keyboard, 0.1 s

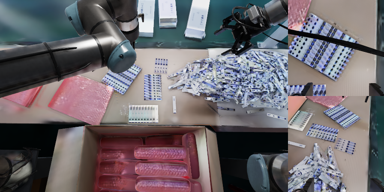R 295 558 411, -61 79 -4, -21 -11 97, 88. L -54 603 408, 2 100 2, 3 -3 100, 88. Camera 745, -1 94 33, 100 1 0

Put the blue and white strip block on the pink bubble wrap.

R> a9 f7 w4 k1 e1 j1 L> d17 f13 w3
